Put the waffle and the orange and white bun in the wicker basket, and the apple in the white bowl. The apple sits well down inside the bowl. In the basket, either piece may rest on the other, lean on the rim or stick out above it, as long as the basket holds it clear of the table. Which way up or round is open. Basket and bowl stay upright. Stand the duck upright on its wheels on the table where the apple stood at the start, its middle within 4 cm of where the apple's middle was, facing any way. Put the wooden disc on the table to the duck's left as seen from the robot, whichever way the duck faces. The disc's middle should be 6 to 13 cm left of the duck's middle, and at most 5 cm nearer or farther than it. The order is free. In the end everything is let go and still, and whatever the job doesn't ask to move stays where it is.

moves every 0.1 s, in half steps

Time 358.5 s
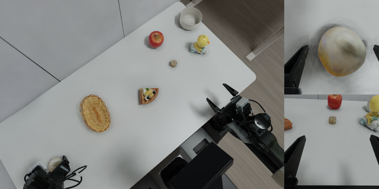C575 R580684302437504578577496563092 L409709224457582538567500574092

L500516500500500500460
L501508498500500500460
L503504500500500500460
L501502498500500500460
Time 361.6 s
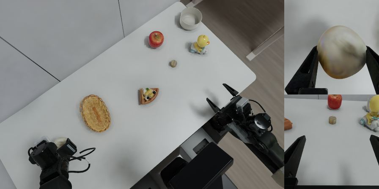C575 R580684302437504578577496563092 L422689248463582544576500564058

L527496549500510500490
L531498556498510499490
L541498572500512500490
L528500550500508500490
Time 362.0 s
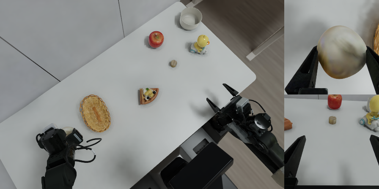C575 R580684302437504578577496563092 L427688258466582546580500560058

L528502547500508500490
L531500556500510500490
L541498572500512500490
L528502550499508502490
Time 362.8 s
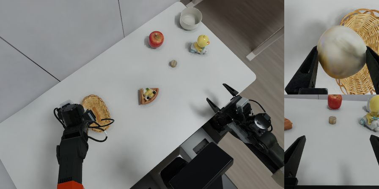C575 R580684302437504578577496563092 L438690279471582549586500551058

L531526553500512500490
L525526542500510500490
L515514529500506500490
L512516520500506500490
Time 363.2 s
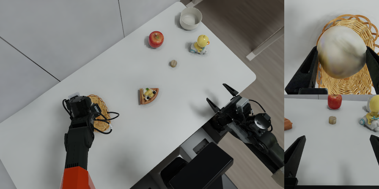C575 R580684302437504578577496563092 L442694286473582550589501547058

L510518513500506500490
L509522511500506500490
L511520509
L508522506500506500490
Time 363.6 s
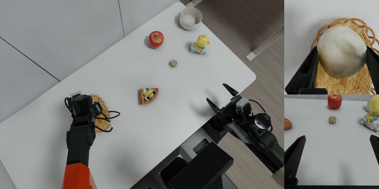C575 R580684302437504578577496563092 L443696288474582552590500544058

L506514505
L504514501
L503514500
L503518500
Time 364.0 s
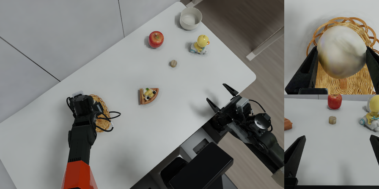C575 R580684302437504578577496563092 L443699289475581552590500543058

L504514498
L503508500498500499514
L503504500500500500513
L503502500500500500511
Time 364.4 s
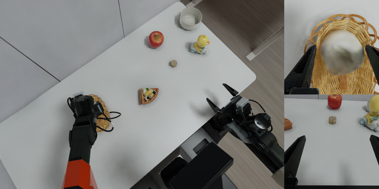C575 R580684302437504578577496563092 L443700289475582552590500543069

hold
L504504498
L503502500
hold
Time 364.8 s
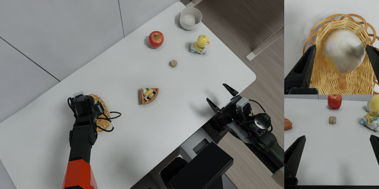C575 R580684302437504578577496563092 L444700289475582552590500543070

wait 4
L503478500
L507458501500502500500
L535454509502514501500
L559462517504524501500
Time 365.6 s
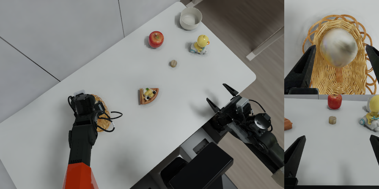C575 R580684302437504578577496563092 L447695289478582553592501538070

L562480511503522500500
L562488511503518500507
L566492512502518501507
L573492513502518501500
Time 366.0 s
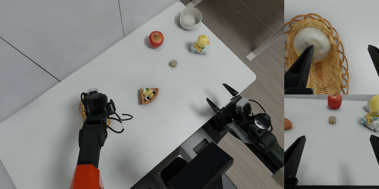C575 R580684302437504578577496563092 L460693291485581556596500526076

L576494512503520500505
L576498512503522500500
L573500513502522501500
L576500512502522501500
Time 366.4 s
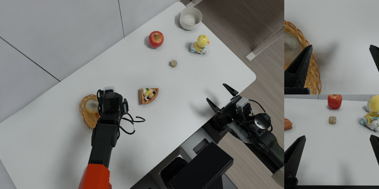C575 R580684302437504578577496563092 L474692293492581559599500513080

L578498514502522501500
L575498514503522500500
L575498514503522500507
L573498513502522501507
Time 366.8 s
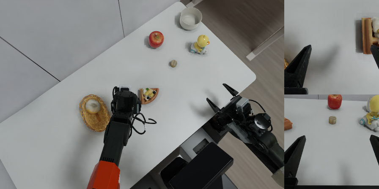C575 R580684302437504578577496563092 L488692296500580560600500499085

L571498513502522501500
L548500509500514500500
L536500507500510500500
L533498507503510500500
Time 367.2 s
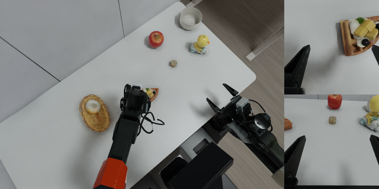C575 R580684302437504578577496563092 L498692297506580560599500490087

L536498507503512500500
L530500505500510500500
L522500505500506500500
L517498504500506500500
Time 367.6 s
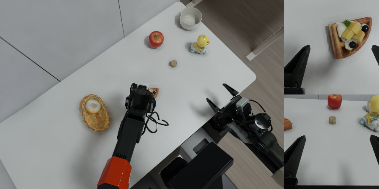C575 R580684302437504578577496563092 L503691298509579560599500485087

L517500504502506501500
L517498504
L517500504500506500500
L515498505
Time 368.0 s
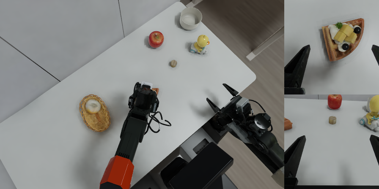C575 R580684302437504578577496563092 L506691299511579560598500481087

L506500502
hold
hold
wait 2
L505524504502498501500
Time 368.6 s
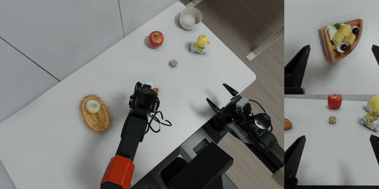C575 R580684302437504578577496563092 L507691299512578561598500481087

L511546509502494501500
L510570506
L509580508
L502570507
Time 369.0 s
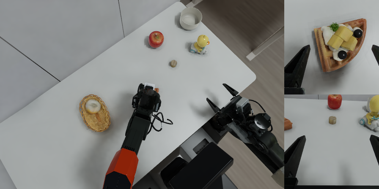C575 R580684302437504578577496563092 L509702301511578562598501482087

L499558507
L498540506
L496528505
L496514502498498499460
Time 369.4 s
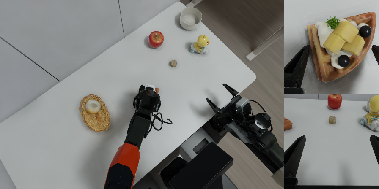C575 R580684302437504578577496563092 L509709302510578561598501483081

L496506502498498499460
L496504502500500500460
L496506499499500502460
L496504499498498499460
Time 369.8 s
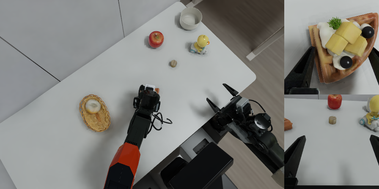C575 R580684302437504578577496563092 L509709303510578561598501483069

L494504500498498499460
L496486502
L496468502
L496448499
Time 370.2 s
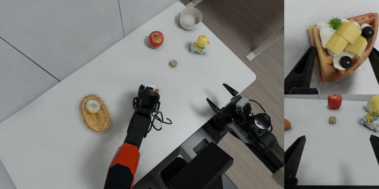C575 R580684302437504578577496563092 L509708301510580559598501483069

L497426503
L499440507
L500464506506500500490
L499488502
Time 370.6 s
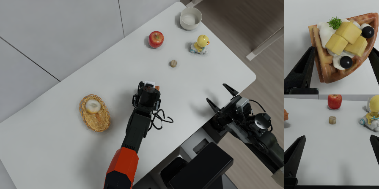C575 R580684302437504578577496563092 L509699302510579560599500483069

L500498500
hold
L500496500
L500494500
hold
L478482489500490500490
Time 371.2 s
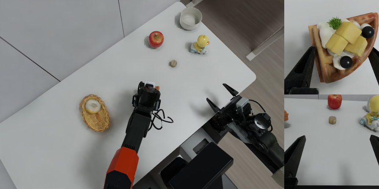C575 R580684302437504578577496563092 L509700302510579560599500484069

L456468481501480498490
L438458474503474500490
L428464470502472501490
L429470469500474500490
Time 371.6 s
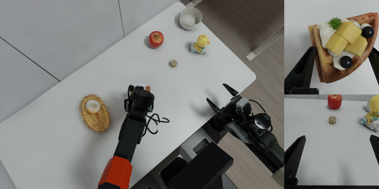C575 R580684302437504578577496563092 L498692298500578562600500500069

L453482478498484499490
L451486477500482500490
L441492471499476502490
L426490466499474502490
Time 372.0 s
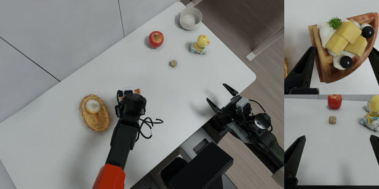C575 R580684302437504578577496563092 L488690292491579561599501514069

L447488479500482500490
L449492477501482498490
L438500471500478500490
L423502463499474502490
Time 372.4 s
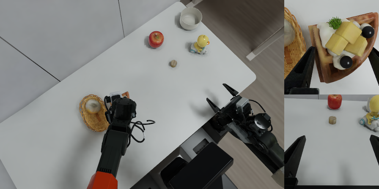C575 R580684302437504578577496563092 L477689287483579559596500527069

L444498476500482500490
L449500477500484500490
L440506472500480500490
L428506467500478500490
